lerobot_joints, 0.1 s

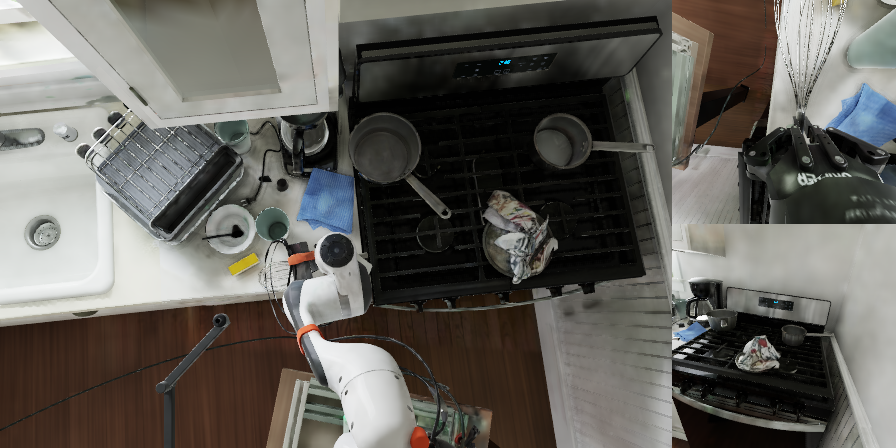R joints 7 -6 20 -145 4 140 90, 407 213 66, 1 4 -100, 91 42 3, 15. Camera 292 181 1350, 17 3 -98, 19 -98 0
{"j1.pos": 7.2, "j2.pos": -6.2, "j3.pos": 19.9, "j4.pos": -144.9, "j5.pos": 4.3, "j6.pos": 140.2, "j7.pos": 89.6, "grip.pos": 17}

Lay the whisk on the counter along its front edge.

{"j1.pos": 8.8, "j2.pos": -1.5, "j3.pos": 21.3, "j4.pos": -144.3, "j5.pos": 9.0, "j6.pos": 143.1, "j7.pos": 93.5, "grip.pos": 0}
